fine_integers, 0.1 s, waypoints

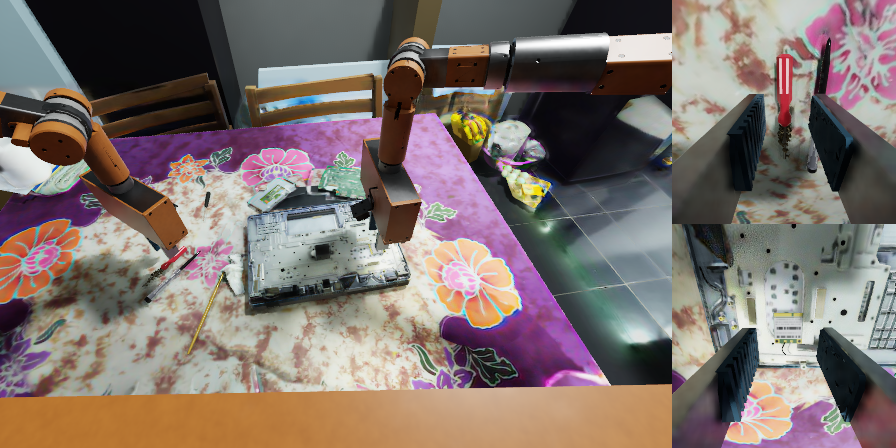R 423 -87 75, -3 0 -100, 98 17 -3, 38. L 418 321 51, 0 0 -100, -54 -84 0, 27. Base. Head 0 52. Camera 57 1 552, 63 -1 -77, -2 -100 0
42275,-8734,7503,-20083,-23874,293,3831,41766,32108,5052,-30123,8759,21,2693,0,0,0,-2,9076

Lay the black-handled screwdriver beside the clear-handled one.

52325,-11162,6982,-22623,-21856,-1059,3776,41764,32095,5050,-30108,8852,104,2678,-1,0,-2,-1,9028
